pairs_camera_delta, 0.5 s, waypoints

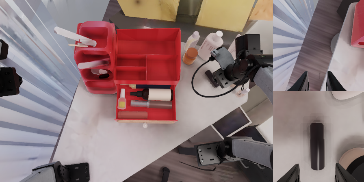R 325 -58 768, -6 5 100, 84 -53 8, 43. L -336 -29 538, -5 -13 99, 99 -10 4, 24. Camera 798, 0 -28 -96

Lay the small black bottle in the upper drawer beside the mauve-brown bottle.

R: position x=-1 y=+2 z=+2 rotation rx=-0.5 ry=+0.1 rz=-0.5 grip=-1 | L: position x=-15 y=-4 z=-13 rotation rx=+3.4 ry=-0.2 rz=+0.1 grip=-1
